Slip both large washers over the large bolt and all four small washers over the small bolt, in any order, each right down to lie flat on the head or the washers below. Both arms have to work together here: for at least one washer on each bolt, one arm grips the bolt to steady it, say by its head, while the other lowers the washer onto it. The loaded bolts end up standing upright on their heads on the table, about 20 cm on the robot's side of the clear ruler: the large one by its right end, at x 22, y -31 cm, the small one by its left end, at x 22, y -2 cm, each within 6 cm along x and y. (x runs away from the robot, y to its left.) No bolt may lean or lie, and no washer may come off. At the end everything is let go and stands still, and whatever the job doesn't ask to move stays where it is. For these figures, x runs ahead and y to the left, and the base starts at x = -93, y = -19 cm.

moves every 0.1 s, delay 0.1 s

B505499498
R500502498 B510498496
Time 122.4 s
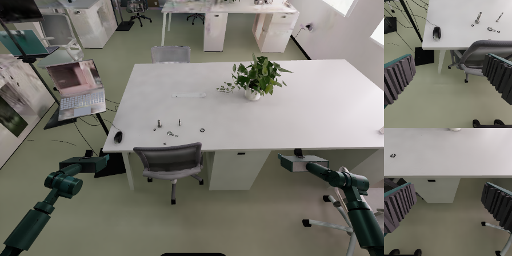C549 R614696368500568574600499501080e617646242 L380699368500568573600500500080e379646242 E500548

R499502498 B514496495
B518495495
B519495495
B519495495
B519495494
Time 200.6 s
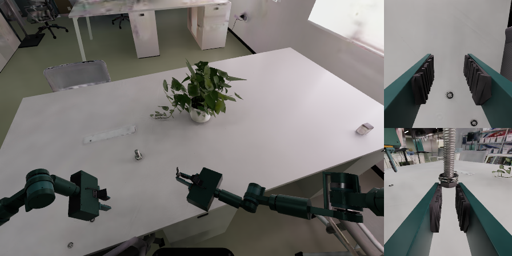C548 R488684342413515547547500588016e608630290 L417692315527596510537499407035e352629255 E500548

L452522479499495503500
L459526482499496503500
L477528489
L491527495
L498515499
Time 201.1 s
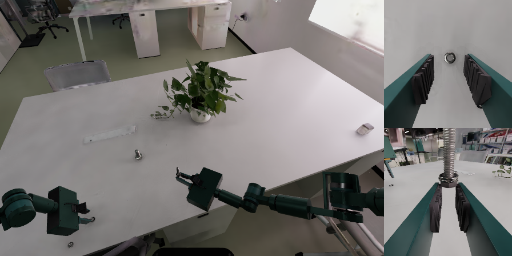C548 R488684342413515547547500588016e608630290 L395704306521597511544500410035e342622239 E500548

L500504499
hold
hold
L499504499500500500492
L498508498499500500492
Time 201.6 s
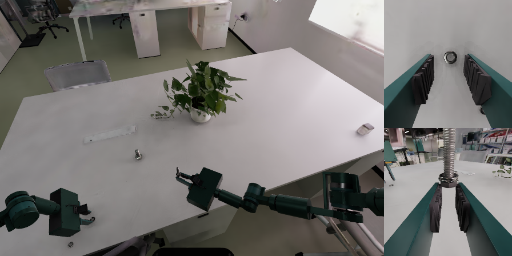C548 R488684342413515547547500588016e608630290 L395708306522597511544500410033e343622239 E500548

L499506499
L499505500
L500507499
L500507500
L501505502
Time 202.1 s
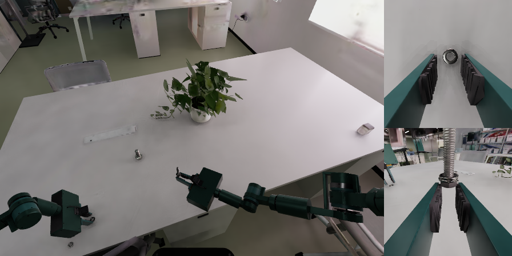C548 R488684342413515547547500588016e608630290 L394711305521597510544500410028e343623238 E500548

L501503502
L500503500
L500502500500500499486
L500501500500500499486
L500501500500500500493
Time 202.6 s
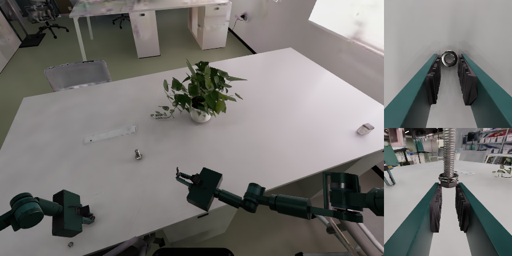C548 R488684342413515547547500588016e608630290 L394713306522597511544500410020e344623239 E500548

L500500500500500500495
L500500499500500500495
L500500500500500500495
L500500500500500500505
hold
L501489500
L502477501
L514468506501501500500
L525463511501503499500
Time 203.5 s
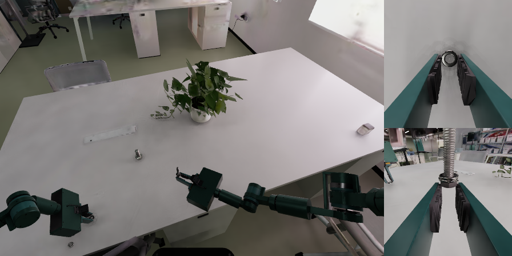C548 R488684342413515547547500588016e608630290 L395708306522597510544500410019e343623239 E500548

L539465518501504498500
L547470521501505497500
L552471522501505497500
L551470522501505497500
L552470523502505497500
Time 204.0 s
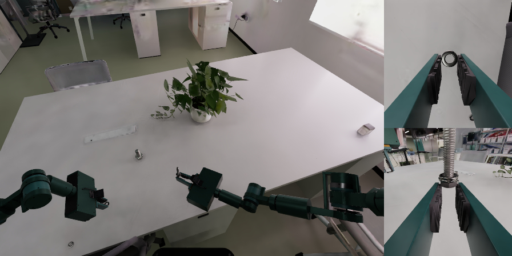C548 R488684342413515547547500588016e608630290 L417690315526596510537499407019e353629256 E500548

L551470522502505497500
L552470522501505497500
L552470522501505497500
L552470522501505497500
L551470522501505497500
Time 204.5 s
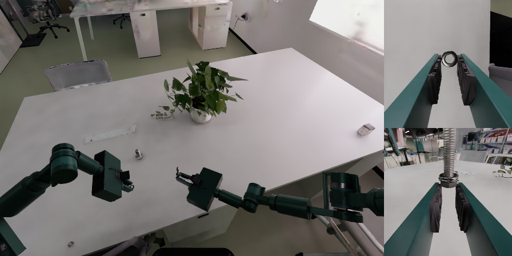C548 R488684342413515547547500588016e608630290 L444674327532594509528500404019e373632278 E500548

L552469521501505497500
L552469521501505497500
L553472521502505497500
L553474520502505497500
L550489515501503498500
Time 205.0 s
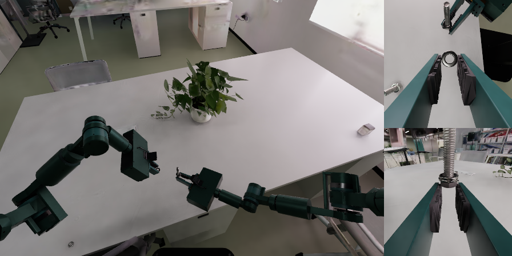C548 R488684342413515547547500588016e608630290 L471659338537592508520500402019e394626296 E500548

L546502511
L528512505
L513516502
L504511500
L501503499
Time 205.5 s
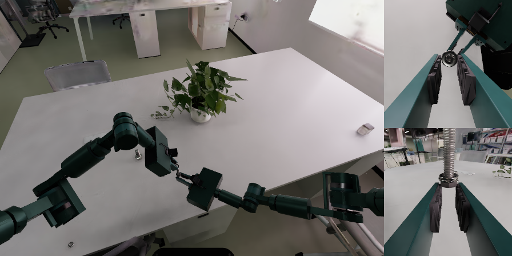C548 R488684342413515547547500588016e608630290 L486663341539592507518500402019e406623300 E500548

hold
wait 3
L499503501
L499506502
L499507501
L500507500
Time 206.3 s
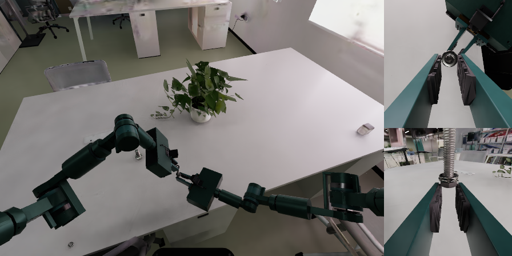C548 R488684342413515547547500588016e608630290 L487664342539592507518500402019e406623299 E500548

L502506499
L503505499
L503505500
L503505500
L503505500
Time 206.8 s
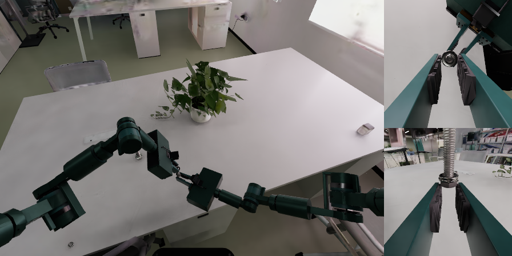C548 R488684342413515547547501588016e608630290 L487667342539592507518500402019e406624298 E500548

L502505500
L500506501
L498508501
L498505500
L499506500
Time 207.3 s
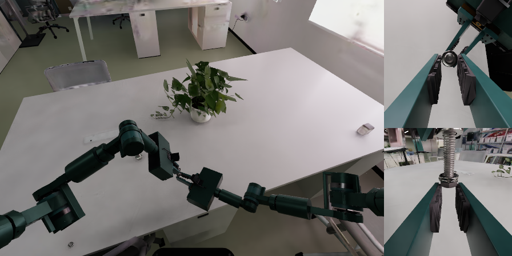C548 R488684342413515547548500588016e608630290 L487670342539592507518500402019e406625297 E500548

L499509500
L500506500
L500505500
L500508500
L500506500
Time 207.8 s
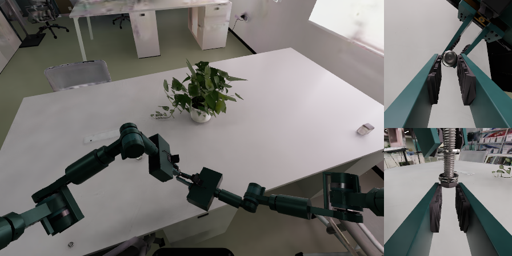C548 R488684342413515547548500588016e608630290 L487673342539592507518500402019e406626296 E500548

L500504500500500500516
L500504500500500500516
L500503500500500500510
hold
hold
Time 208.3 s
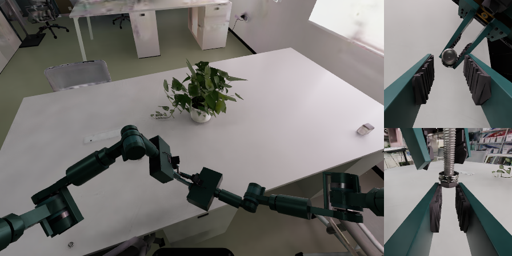C548 R488684342413515547548500588016e608630290 L487675342539592507518500402035e404626295 E500548

hold
L488497497
L476495495
L460497489499499501500
L450500483
L445508475499497502500
L444514470499495503500
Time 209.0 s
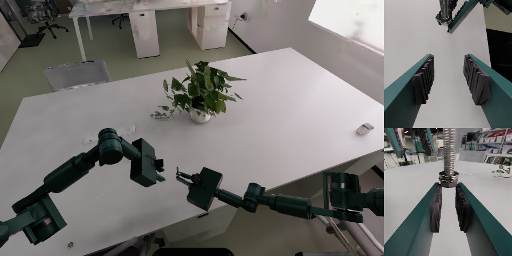C548 R488684342413515547548500588016e608630290 L470674336538592507519500402035e391630289 E500548

L444517467499495503500
L444517467499495503500
L444516467499496503500
L444516467499496503500
L444516467499495503500
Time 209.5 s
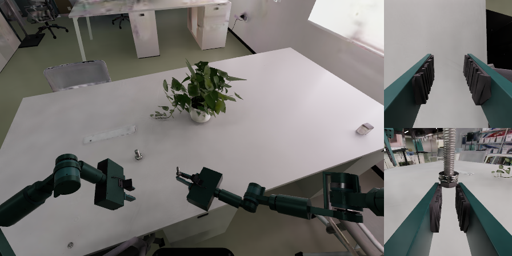C548 R488684342413515547548500588016e608630290 L441682319533594509527499404035e367633269 E500548

L444516466499495503500
L444516466499496503500
L444516466498496503500e463479448
L445516466498495503500e467475447
L445516466499495503500
